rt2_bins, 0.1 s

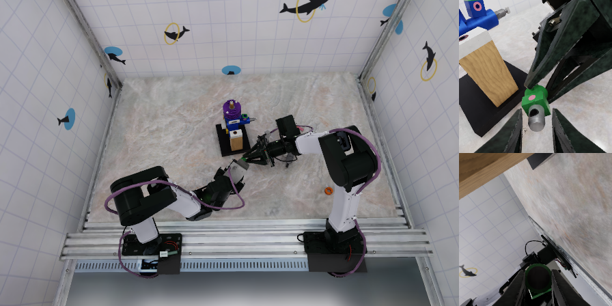R 289 -24 81, -15 94 -31, -44 -34 -83, 20. L 255 4 87, 84 -45 -29, -52 -82 -24, 23. Camera -174 2 945, 49 4 -87, 0 -100 -4

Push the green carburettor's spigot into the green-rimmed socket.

0 128 128 128 128 128 128 218 124 130 129 130 128 128 195
